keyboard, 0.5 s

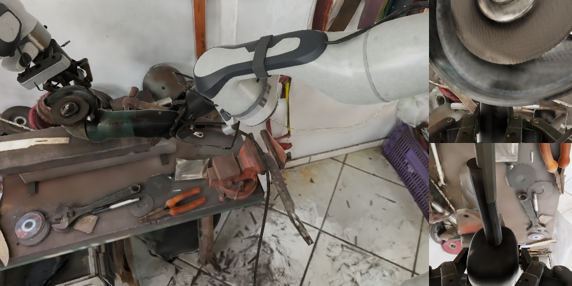R -124 699 568, -71 71 0, 3 3 -100, 70. L -360 698 676, 35 94 -1, -88 33 -34, 33. Camera 926, 0 81 59, 100 0 0

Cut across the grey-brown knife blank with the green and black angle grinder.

R> a1 r34 s58 k2 e7 l1 x39 L> d14 r22 s30 k2 e6 l1 x33
